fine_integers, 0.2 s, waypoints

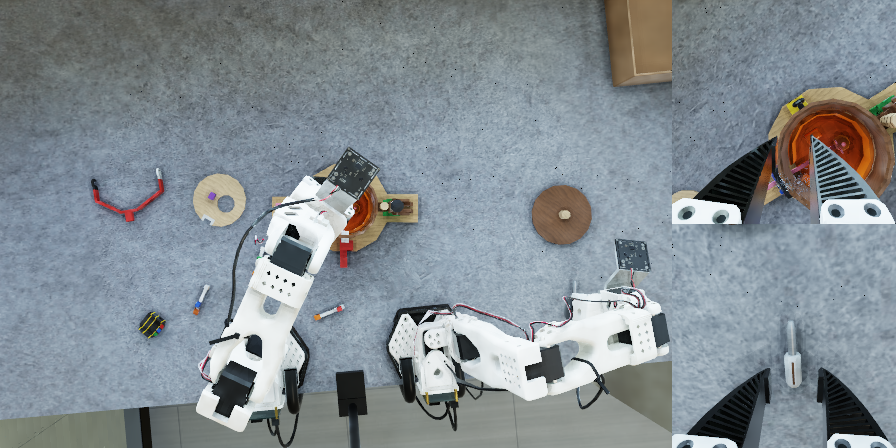R 16 -333 27, 0 0 -100, -16 -99 0, 23. L 198 -11 114, 43 -27 -86, -66 -74 -9, 16. Camera 156 -9 696, 1 1 -100, -10 -100 -1
1628,-33326,2746,-31303,2593,-33,2313,19752,-1078,11389,27385,-10804,7794,1562

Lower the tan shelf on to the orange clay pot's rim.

1629,-33330,2748,-31322,2569,-38,2286,21899,4643,9879,28877,-10841,5959,1910
